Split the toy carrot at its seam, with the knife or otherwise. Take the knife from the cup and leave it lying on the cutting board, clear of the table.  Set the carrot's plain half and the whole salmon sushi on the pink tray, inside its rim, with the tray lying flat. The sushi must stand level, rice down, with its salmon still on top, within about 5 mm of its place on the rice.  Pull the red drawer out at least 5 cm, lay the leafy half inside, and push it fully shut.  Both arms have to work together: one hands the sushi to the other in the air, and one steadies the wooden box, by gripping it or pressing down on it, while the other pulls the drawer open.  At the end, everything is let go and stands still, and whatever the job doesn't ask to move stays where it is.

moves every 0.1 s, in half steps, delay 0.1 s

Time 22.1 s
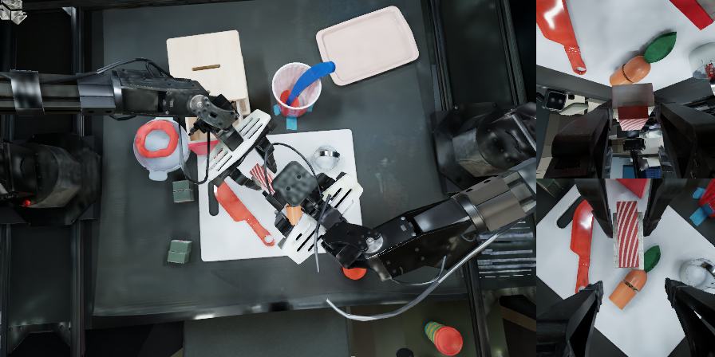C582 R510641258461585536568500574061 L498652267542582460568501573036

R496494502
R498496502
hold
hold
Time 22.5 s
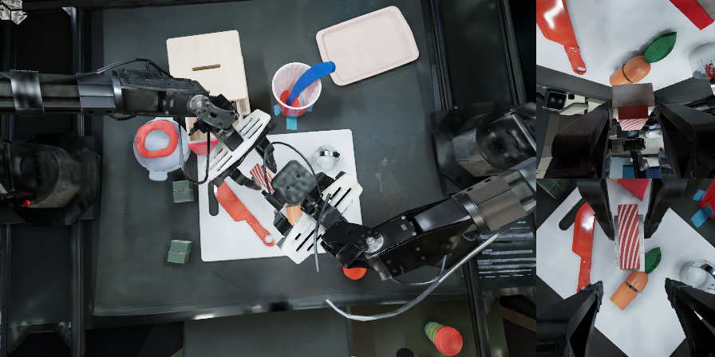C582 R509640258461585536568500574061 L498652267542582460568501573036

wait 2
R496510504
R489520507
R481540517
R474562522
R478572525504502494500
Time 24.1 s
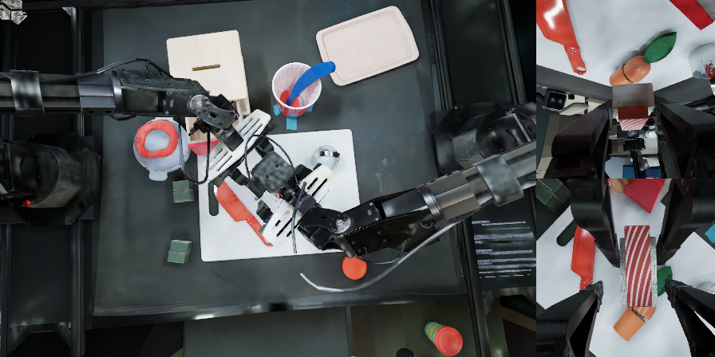C582 R502650263459584536568501574061 L498652267542582460568501573036

R508520503500500496460
R506512500500500498460
R502506500500500498460
R500502500500500498464
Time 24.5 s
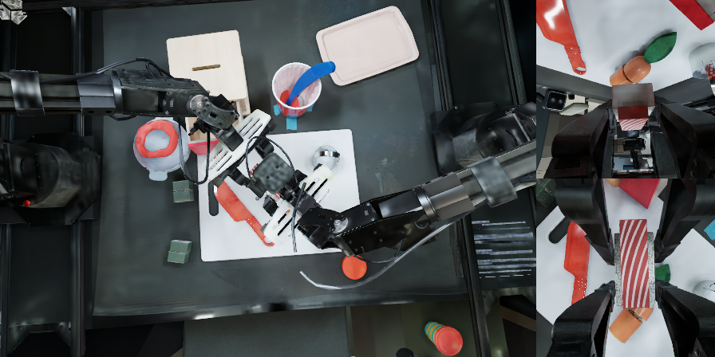C582 R503652264460584537568500574037 L498652267542582460568501573036

R502504498500500498464
R500504500500500500464
L502498500500500500521
L502498500500500500521
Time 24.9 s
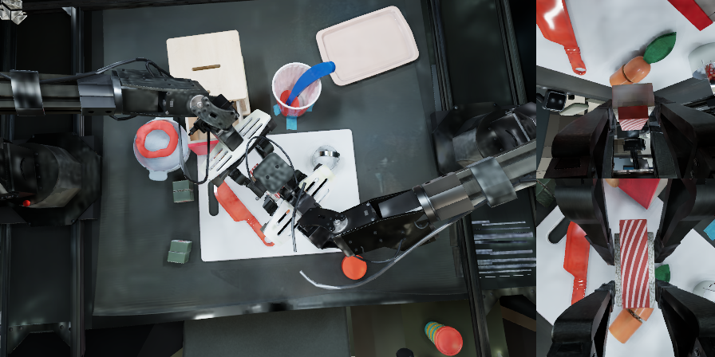C582 R503652264460584537568500574037 L498652267542582461568500573038

L502498500500500500519
R500496498
R500494500
R500496500
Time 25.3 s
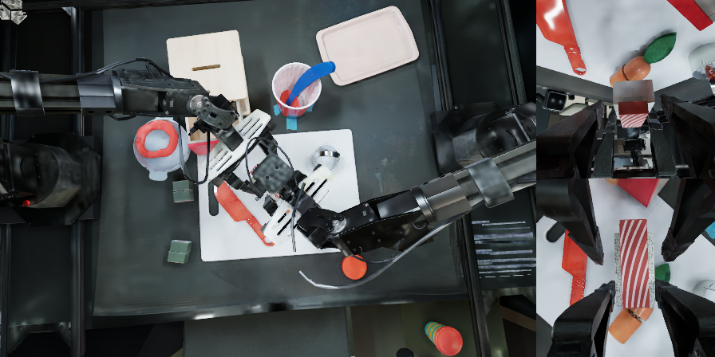C582 R503653264461584537568499573037 L498652267542582460568501573057

R500494500
R502494496 L498490504
R507494492 L493482508
R525488482500502500490 L473474518506506504500
R544480471 L458468529511510509500
R569468481498510502490 L436482534521520517500
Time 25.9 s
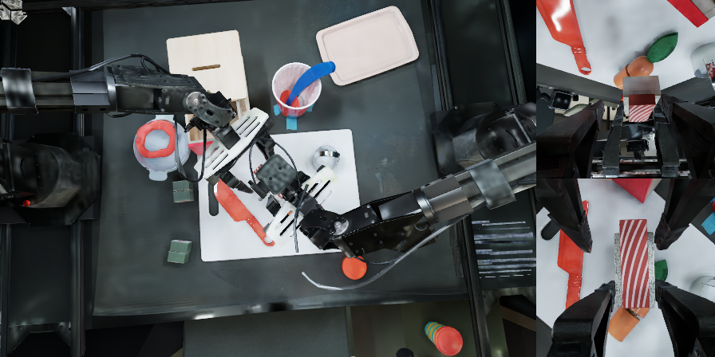C582 R507653262462585538569498572037 L495649269538584461571501571057

R586462496498520500490 L418500530530528526500
R590462538498534500490 L419520516540542533500
R587466572498544500490 L426534503544552535500
R579474604500552500490 L448544474544562533500
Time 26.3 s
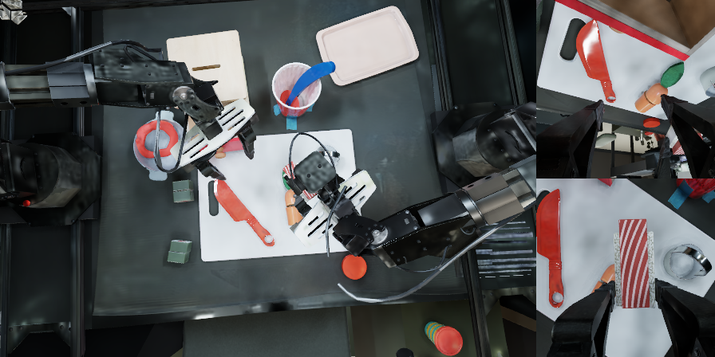C582 R522648266470585543581499559037 L481651273515595474584501554057

R572480625500558500490 L465552459542568531500
R565486635500560500490 L494552447540570525500
R563490635500560500490 L516550445539572521500
R565494633500560500490 L550540445533560512500
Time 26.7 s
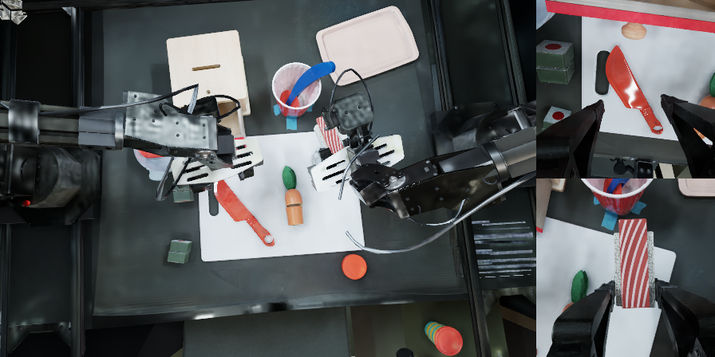C582 R533645289487585551596499527037 L479659264494600496598507517057

R565496631500560500490 L576528451530546504500
R565500629500558500490 L605514467521524491500
R565506629500556502490 L622500478513506483500
R561514627500554504490 L621492496504492478500
